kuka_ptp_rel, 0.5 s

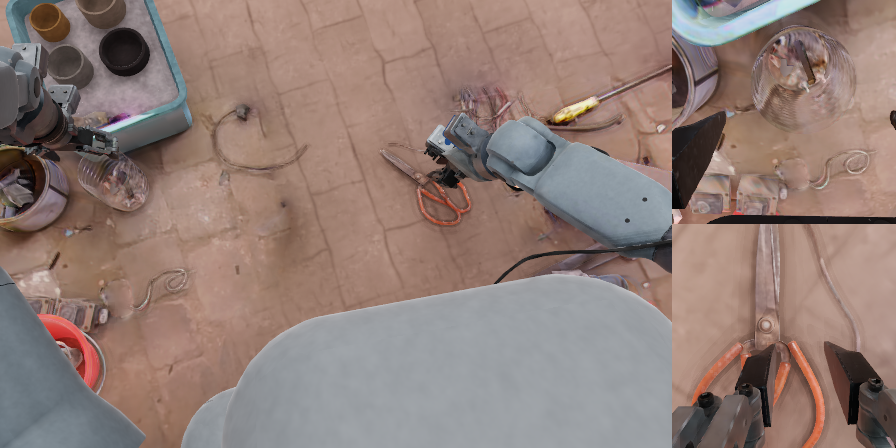R joints -42 46 -28 79 31 -38 -15, 420 -219 39, 25 23 -94, 72 -70 1, 33. L joints -41 -65 148 -70 -141 30 13, 495 394 195, 0 0 -100, -17 -99 0, 100. Camera 98 35 1189, 21 -4 -98, -17 -98 0

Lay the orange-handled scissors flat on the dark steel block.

R: PTP_REL {A1 1.24, A2 1.05, A3 -2.79, A4 0.90, A5 5.34, A6 -1.08, A7 5.53}
R: GRIP(33.8)
L: GRIP(101.4)
